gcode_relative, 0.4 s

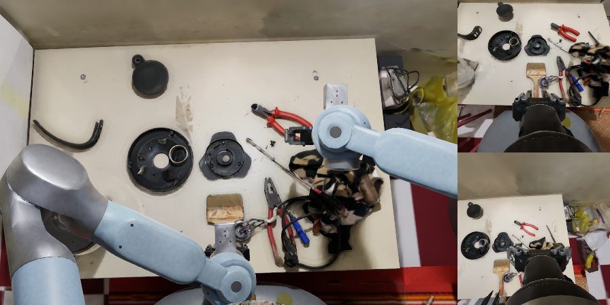R 460 -182 171, 26 -2 -96, -6 -100 0, 103. L 248 18 59, 31 0 -95, 1 -100 0, 33. Camera 107 19 1343, 27 -1 -96, -4 -100 0

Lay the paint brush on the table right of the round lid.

T1 G91 G1 X0.0 Y0.0 Z0.0 A0.0 B0.0 C0.0 S103.6
T2 G91 G1 X-1.2 Y-0.3 Z-3.6 A0.0 B0.0 C0.0 S33.1
